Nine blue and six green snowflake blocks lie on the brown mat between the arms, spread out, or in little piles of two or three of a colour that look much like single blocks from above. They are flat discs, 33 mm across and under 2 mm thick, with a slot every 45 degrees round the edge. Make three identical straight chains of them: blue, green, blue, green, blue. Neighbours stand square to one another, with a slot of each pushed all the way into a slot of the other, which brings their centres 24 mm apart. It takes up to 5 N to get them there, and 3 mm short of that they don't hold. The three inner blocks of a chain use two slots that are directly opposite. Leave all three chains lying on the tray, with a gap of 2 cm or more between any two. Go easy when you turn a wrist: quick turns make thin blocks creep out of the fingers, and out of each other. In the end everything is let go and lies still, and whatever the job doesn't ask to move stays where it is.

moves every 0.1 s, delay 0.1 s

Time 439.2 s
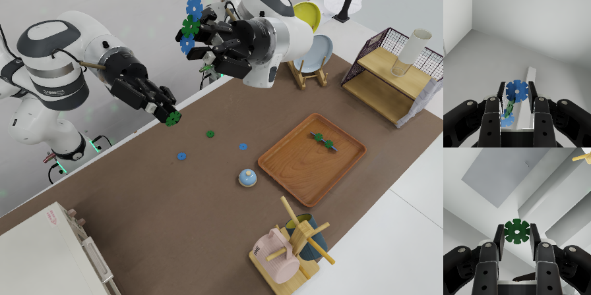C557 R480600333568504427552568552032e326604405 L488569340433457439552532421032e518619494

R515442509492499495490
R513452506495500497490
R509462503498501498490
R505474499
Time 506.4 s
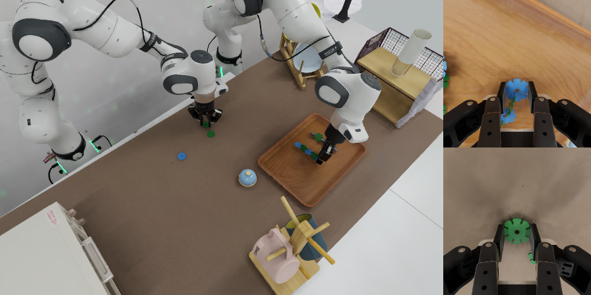C557 R484738436498600502597502477032e387609417 L591733390480596483458476413032e536628490

R505506502
R505506501
R504506500
R504504499
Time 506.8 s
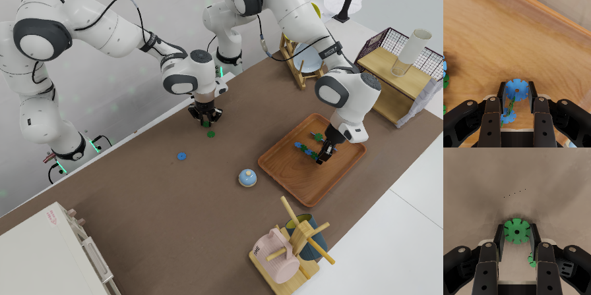C557 R484739437499600501597501477032e387609417 L591733390480596483458476413032e536628490

R504502498
R503502499
R503502499
R503502499
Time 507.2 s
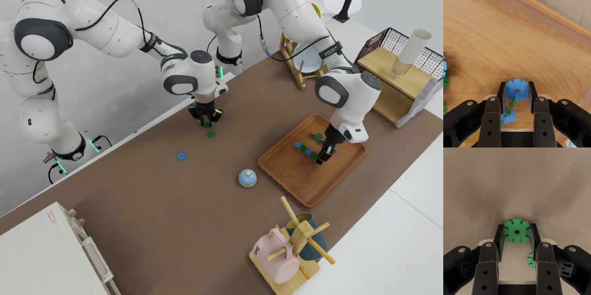C557 R485739437499600501597501477032e388610418 L591733390480596483458476413032e536628490

R502502500
R501502500
hold
hold
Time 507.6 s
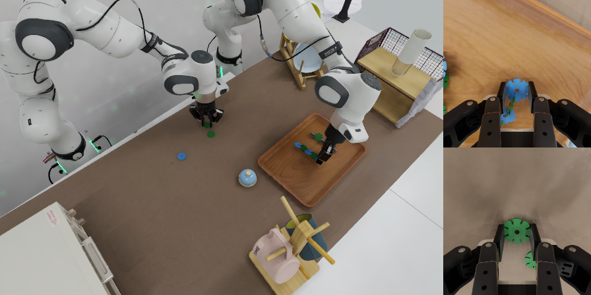C557 R485739437499600501597501477032e388610418 L591733390480596483458476413032e536628490

hold
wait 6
R499502500500500500514 L500500500500500500517
R499502500500500500506 L500500500500500500517
R499502500500500500506 L500500500500500500517
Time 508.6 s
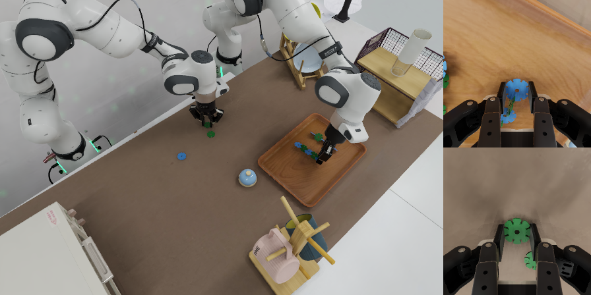C557 R486740437499600501597501477037e388610418 L591733390480596483458476413036e536628490

R500500500 L500500500500500500509
R500500500
R499504500
R499504500
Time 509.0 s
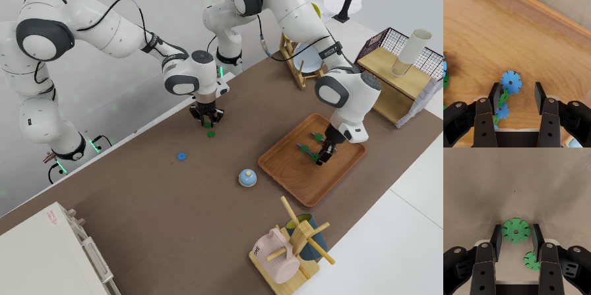C557 R486740437499600501597501477038e389610418 L591733390480596483458476413049e536628490

R499500500500500500462 L502485503500501499493
R499497500500500500462 L504471505500502499493
R499493500500500500464 L506457508500503498494
R499493500500500500468 L506460510500503498500
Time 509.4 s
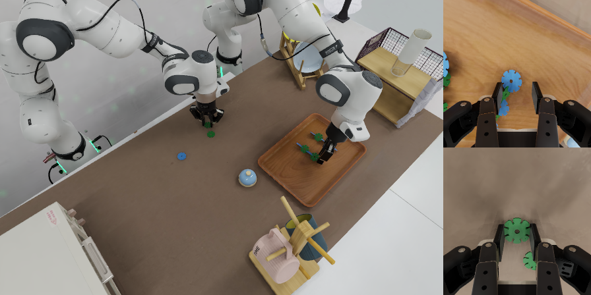C557 R486739437499600501597501477032e389610418 L592730389480596482458475413042e536627491

R499471500499499499468 L491454514501507496500
R499449499497497499468 L476450517502510494500
R498438498495495497490 L462459517503512492500
R495431497494492496490 L452469518502512492500
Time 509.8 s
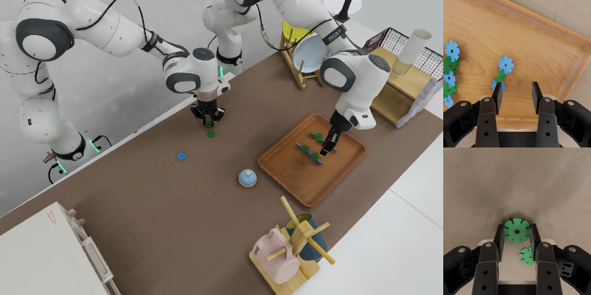C557 R488736436500600498598500479032e388610418 L590716390480596482453475415042e534622496

R490432496493491495490 L448480519502510493500
R487445497494493496490 L460491518502507494500
R485449493494493496490 L462496517502507493500
R485451490493492496490 L462499516502507492500
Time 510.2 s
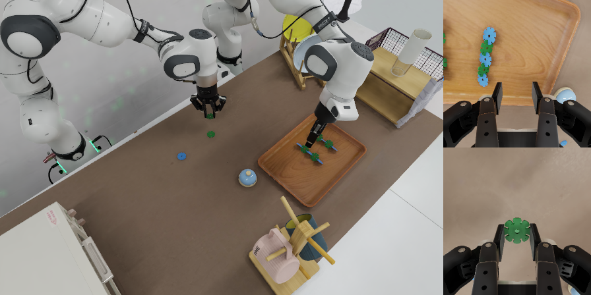C557 R489722435504599490599494487032e381606416 L575708392482597485445477420042e527615502

R485449486492490496490 L457500514502508492500
R484454488494492496490 L463499512501507493500
R483453485494491496490 L462498513501507493500
R482453481493490496490 L462498513501508492500
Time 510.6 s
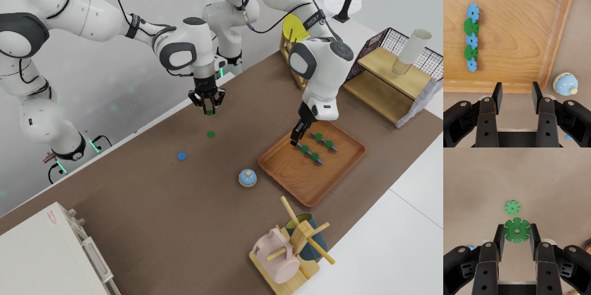C557 R490712431509598482599490496032e376604414 L563708394484598487439480424042e523611506

R480452477492488497490 L458498514501508491500
R479459481494490498490 L464498512500507492500
R477460477493490498490 L463498512500507492500
R477461473492489497490 L462498512500508492500
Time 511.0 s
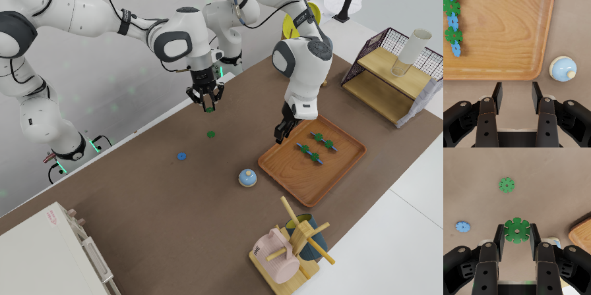C557 R490702426514596475599487505032e371603412 L551707395486598489433483428042e519609510

R476460469491488497490 L459498512500509492500
R476465473493490498490 L466498510500507493500
R474465470493490498490 L465498509500507493500
R474465468492489498490 L464498509500507492500
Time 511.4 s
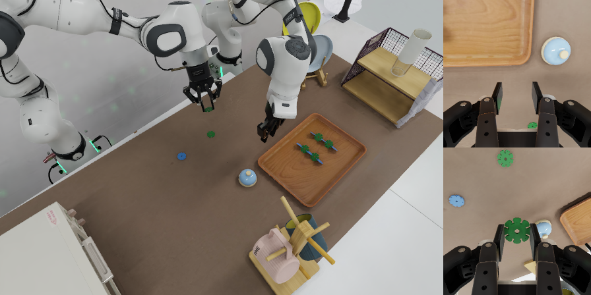C557 R489694419519593467598485515032e365601410 L538707397488599491428486433042e516607513

R474464464491488498490 L459497508500508492500
R474469470493490499490 L466497507500507493500
R474468469492490499490 L465497507499508493500
R474468468491489499490 L465497506500508492500
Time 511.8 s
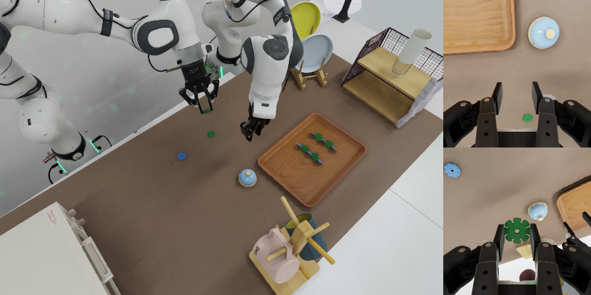C557 R488687411524589461596485525032e359600407 L526707398491599493423489437042e514606515

R474466464490488498490 L460498506500508492500
R474471470492490499490 L466498506500507493500
R474470469492490499490 L465497506500507493500
R474470468491490499490 L465497506500508493500
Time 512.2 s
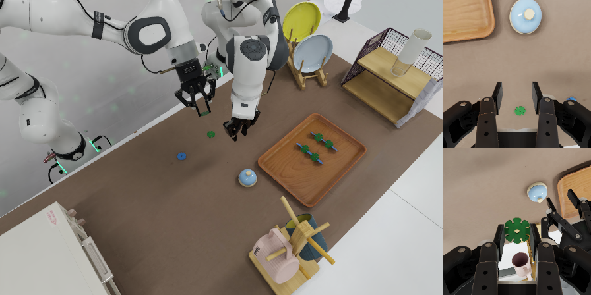C557 R487680402529584455593487534032e354600405 L513706398493600494419491443042e511606516

R475468465490489498490 L461496506501508493500
R475473471492490499490 L468496506501507493500
R475472471492490499490 L467495504501507493500
R477479481495492499490 L481495502500505494500
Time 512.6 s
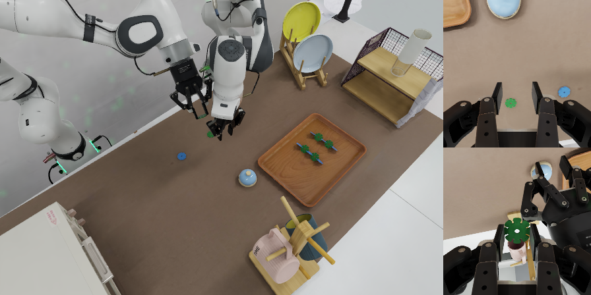C557 R486673394533579449590490543032e348600404 L501707399495600496415494448042e509606516

R479485488497494499490 L491495501500503494500
R483489490499496498490 L495498502500503495500
R485491492500497498490 L497499502500502495500
R486491493500497498490 L498499502500502495500
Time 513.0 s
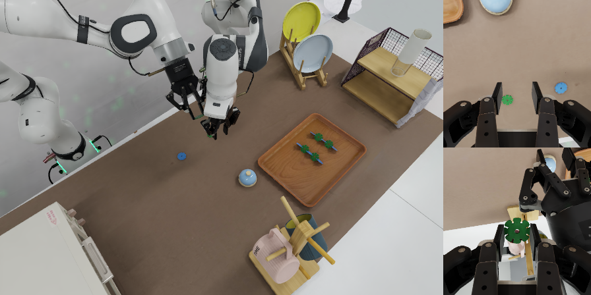C557 R483671391534578447588492546032e344600403 L498706399496600496414495449042e509606516

R486491493500497498490 L498499501500502495500
R487491494500497498490 L497499501499502496500
R490490496 L497499501
R493490498 L498499501
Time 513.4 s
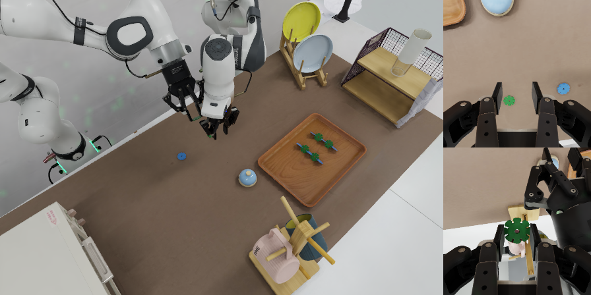C557 R481671390535578448587493548032e342601402 L498706399500600496413498451042e508606516

R497492501
R500495502 L503499501
R502499503 L504500501
R502502503 L504500501
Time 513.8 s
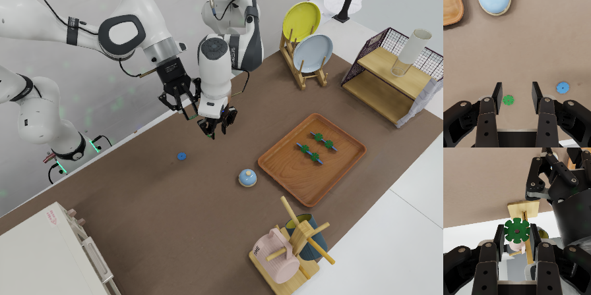C557 R479668389538577448587490549032e338601401 L497705399501600496413499452042e508606516

R502503502 L504500501
R502503501 L504500501
R502503500 L504500501
R502503500 L504500500
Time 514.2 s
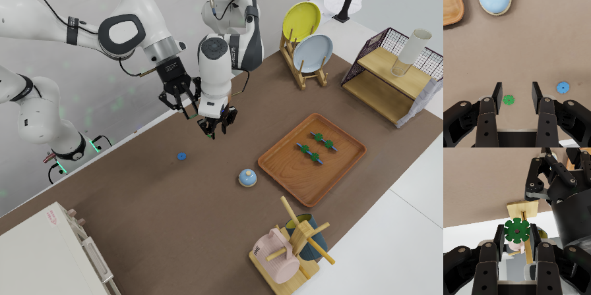C557 R479668390538577448586490549032e338601402 L497705399501600496413499451042e508606516

R502503500 L503500499
R502503500 L501501499
R502503500
R502502500
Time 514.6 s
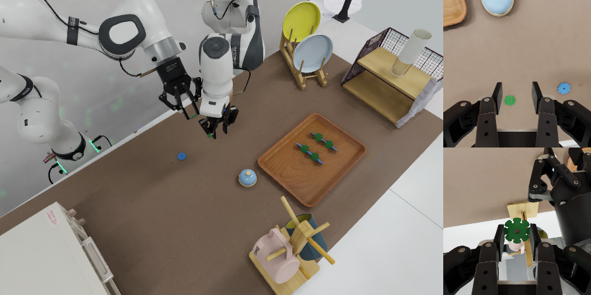C557 R480668390538577448587491549032e338601402 L498705399501600496413498451042e508606517

hold
hold
R501498500
R501498500
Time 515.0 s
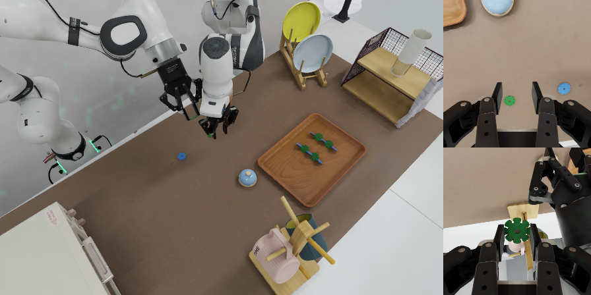C557 R480669390537577448587491549032e339601402 L498705399501600496413498451042e508606517

R501498500
R501498500
hold
hold
hold
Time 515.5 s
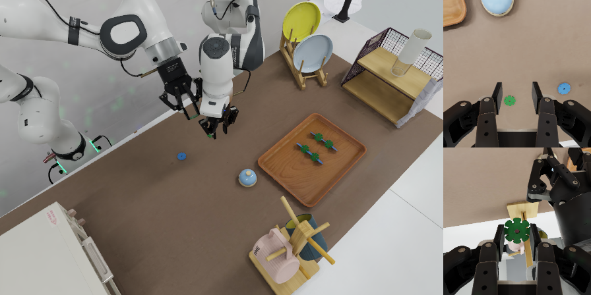C557 R480668390538577448587491549032e339601402 L498705399501600496413498451042e508606517

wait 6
R499490490499498499490
R499480479497495498490
R499479479496495498490
R498473473492490495490
R497468471489486492490 L497500500
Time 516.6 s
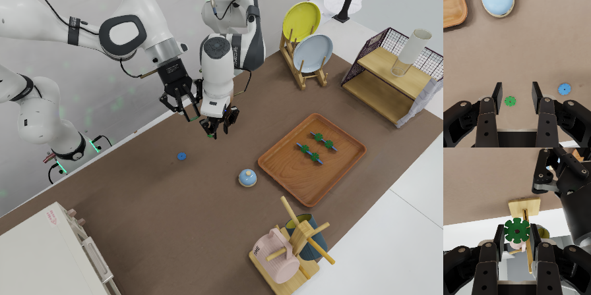C557 R481666386537576447587492549032e338601401 L499705399501600495413498451042e508606517

R495463467486483491490 L496500500
R491464464485482491490 L495500500
R490460462483481490490 L494502503
R488461463482481491490 L494503503
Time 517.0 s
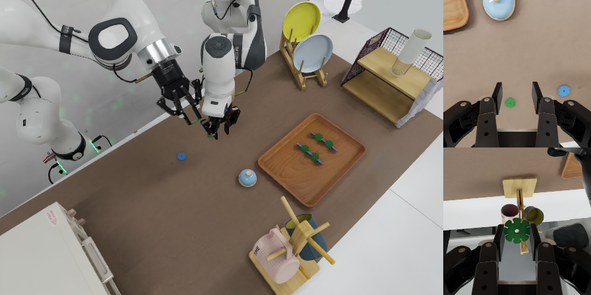C557 R483657376548566443580493560032e333602400 L499705398501600494413498451042e508606517

R486476477487486495490 L497503503
R485479479487487496490 L500502502
R487478478485487496490 L500501502
R489482483487488497490
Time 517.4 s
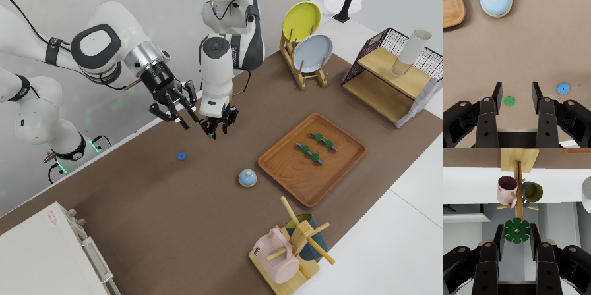C557 R482648365558555440573498569032e327604400 L498705399500600495412498452042e508606517

R487481479486488497490
R487477477484488498490
R487480482486489498490
R486477479485490498490
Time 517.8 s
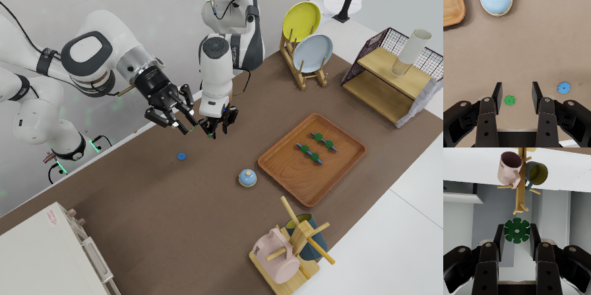C557 R483641356564545438567506574032e325604400 L498705399501600496412498452042e508606517

R487473477483490498490
R489476482485491498490
R489472480484491499490
R490469478482491500490
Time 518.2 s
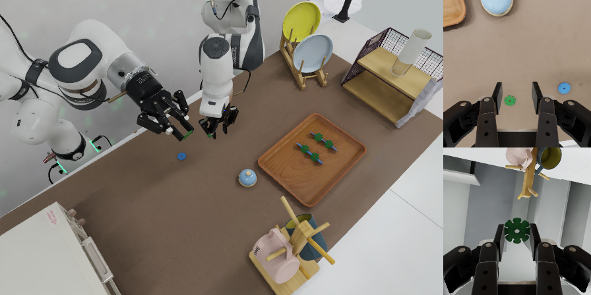C557 R481635348568535436563515576032e324605401 L498705399501600496413498452042e508606517

R491473484485492500490
R492474485485493500490 L485502499501501500500
R493474487485494501490 L470505498502503499500
R494473487484494501490 L459507498502504498500
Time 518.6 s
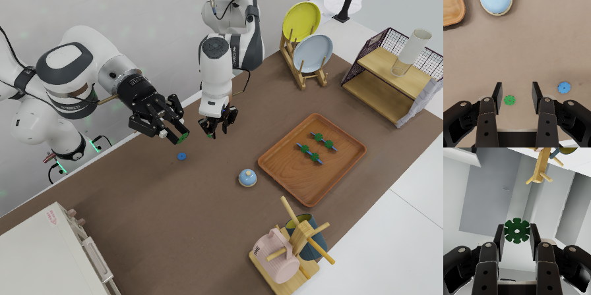C557 R480627341571526434561526575032e323605401 L496705400501600496412499452042e508606516

R495471487484495502490 L452510496502506498500
R496470487484495503490 L453513494502507497500
R498471488484495503490 L457514493502507496500
R500469491483496504490 L461518492502507495500
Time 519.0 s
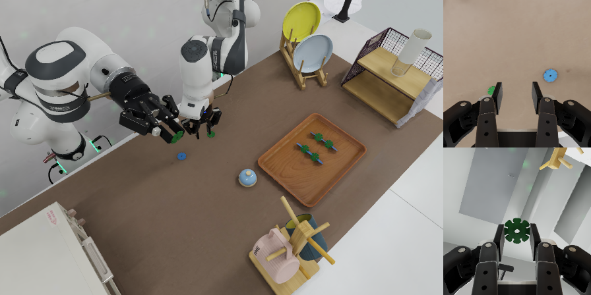C557 R479618335571517432560537571032e323605401 L482708401500600498410500457042e505607514

R502469492483496504490 L462521492502507495500
R503469494483497505490 L464523492502507495500
R506468496483498506490 L468530492502507495500
R508466499483499507490 L472535491502507496500
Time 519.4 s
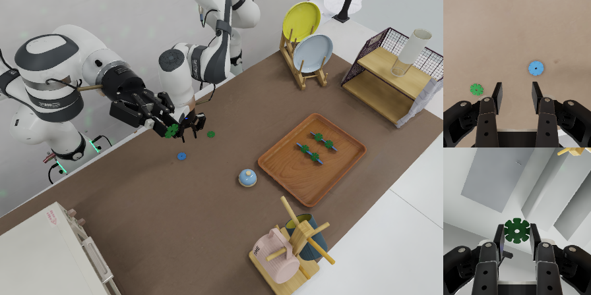C557 R478608331571508430559548565032e324605401 L469714401503600501407503464042e501610509

R509466502484499507490 L476538491502506496500
R511463505483500507490 L484540490501506496500
R511464507483502507490 L490538489500505497500
R511467508485502507490 L494533489500505497500
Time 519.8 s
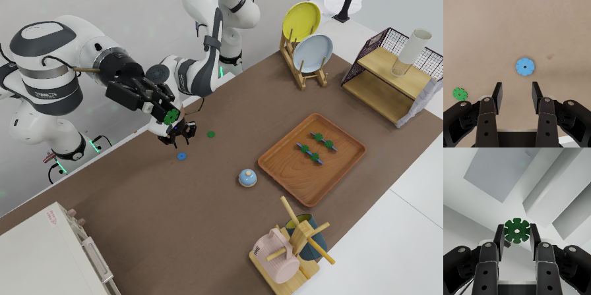C557 R480597331570500429557560556032e326604403 L462725401506600504405507470042e498614502

R510472509489502505490 L498525490499504498500
R509478508493501504490 L499518490498503499500
R507484507496500504490 L499512491498502499500
R506487506497500504490 L500509491498502499500
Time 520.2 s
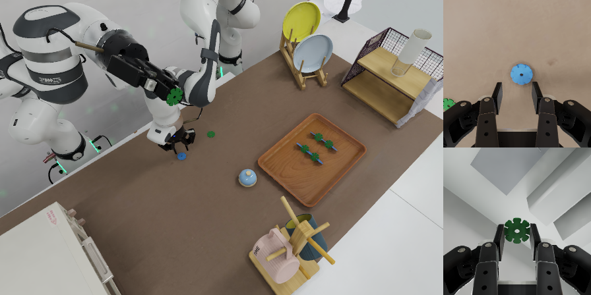C557 R483587334569495427556568548032e329603404 L461733401508600506404509472042e497617498

R505490505498500503490 L500508492498502499500
R503494504 L500506491498502499500
R503495504 L500506492498502499500
R503495504 L500506492497502499500
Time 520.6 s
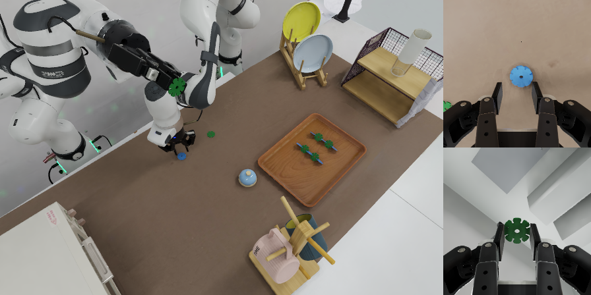C557 R484584335568494427555569547032e330603404 L461734401508600506404509473042e497618497

R503494504 L500507492497502499500
R503494504 L499507492497502499500
R503496504 L500506493
R502499503 L500505494
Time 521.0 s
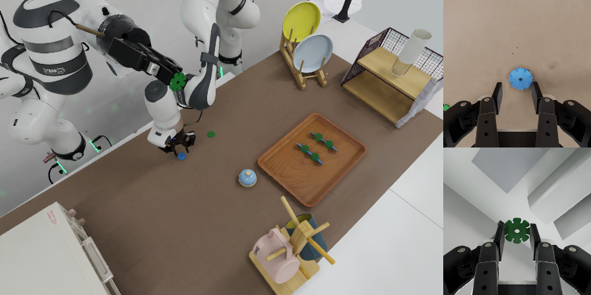C557 R485582336568494427555569546032e331602404 L461735400508600505404509473042e497618496

R501501502 L500503494
R501502502 L500503494
R500502501 L500503494
R500501501 L499503495
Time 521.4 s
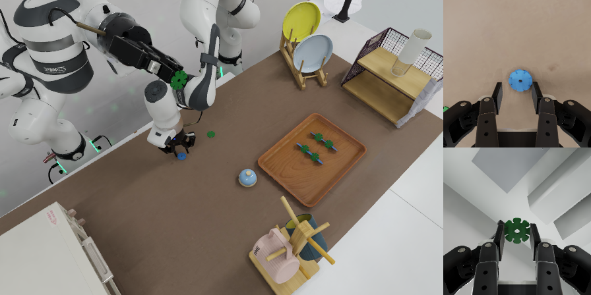C557 R485581336568494427555569546032e331602404 L461736399509600505404509474042e497618496

L500502497
R501501502 L500501498
R501501502
L502499499
